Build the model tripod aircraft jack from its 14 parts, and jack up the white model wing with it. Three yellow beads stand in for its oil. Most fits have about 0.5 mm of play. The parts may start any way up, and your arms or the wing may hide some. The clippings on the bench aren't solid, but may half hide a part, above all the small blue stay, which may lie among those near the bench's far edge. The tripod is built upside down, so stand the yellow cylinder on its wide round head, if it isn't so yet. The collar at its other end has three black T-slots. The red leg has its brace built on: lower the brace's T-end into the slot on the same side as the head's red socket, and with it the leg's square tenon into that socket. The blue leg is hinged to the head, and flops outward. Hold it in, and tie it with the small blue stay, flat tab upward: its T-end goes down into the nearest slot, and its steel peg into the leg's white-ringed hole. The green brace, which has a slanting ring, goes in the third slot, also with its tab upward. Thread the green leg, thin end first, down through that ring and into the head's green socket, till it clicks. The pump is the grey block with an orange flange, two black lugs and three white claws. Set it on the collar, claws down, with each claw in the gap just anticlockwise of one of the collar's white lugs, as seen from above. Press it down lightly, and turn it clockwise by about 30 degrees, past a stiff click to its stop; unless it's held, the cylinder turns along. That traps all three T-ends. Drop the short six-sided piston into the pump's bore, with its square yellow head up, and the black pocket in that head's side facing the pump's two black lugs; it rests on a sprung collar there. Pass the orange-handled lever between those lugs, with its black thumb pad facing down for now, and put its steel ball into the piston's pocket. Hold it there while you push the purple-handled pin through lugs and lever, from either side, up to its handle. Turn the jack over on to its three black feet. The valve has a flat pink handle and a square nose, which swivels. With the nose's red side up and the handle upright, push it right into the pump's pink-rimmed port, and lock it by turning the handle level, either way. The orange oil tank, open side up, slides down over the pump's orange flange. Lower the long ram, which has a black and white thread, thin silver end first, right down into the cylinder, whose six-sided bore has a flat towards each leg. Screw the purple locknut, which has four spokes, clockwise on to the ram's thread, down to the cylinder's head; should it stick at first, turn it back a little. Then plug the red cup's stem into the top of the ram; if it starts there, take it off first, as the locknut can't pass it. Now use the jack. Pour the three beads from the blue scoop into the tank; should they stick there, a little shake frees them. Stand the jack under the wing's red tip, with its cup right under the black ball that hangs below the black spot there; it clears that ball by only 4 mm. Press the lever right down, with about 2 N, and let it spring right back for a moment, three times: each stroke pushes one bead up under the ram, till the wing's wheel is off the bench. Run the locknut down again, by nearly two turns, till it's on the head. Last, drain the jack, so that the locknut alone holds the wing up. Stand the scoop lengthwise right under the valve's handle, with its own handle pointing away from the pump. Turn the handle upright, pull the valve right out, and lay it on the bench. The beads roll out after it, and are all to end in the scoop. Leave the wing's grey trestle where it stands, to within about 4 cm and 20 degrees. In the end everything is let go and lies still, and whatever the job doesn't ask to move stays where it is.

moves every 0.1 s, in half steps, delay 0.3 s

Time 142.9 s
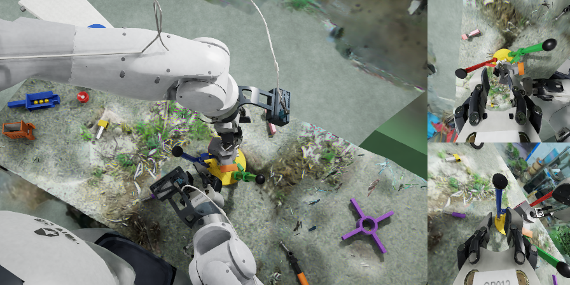C569 R490709314476546586581461544025e545675192 L516697330529596499492501400040e424610323

hold
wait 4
R508480480505496497508 L491490501510492500535
R518460460511494492508 L482482503518486502535
R544460427510488493505 L479476498517470500523
R561470403504482499500 L477478499513454498506
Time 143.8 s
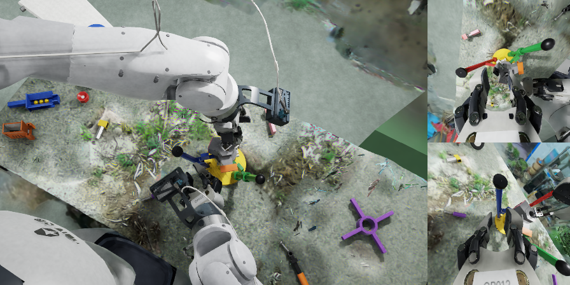C569 R490708313475545586580460544026e545671190 L515696330529596500494502400046e423609323

R565494419482496516500 L480478497505450494500
R551510444462510529500 L484480494501452492500
R535506466458514535500 L485484496496450491500e483512517
R533502474458514535500 L487488495493450490500e487520519
R535502480458516535500 L491494494489448491500
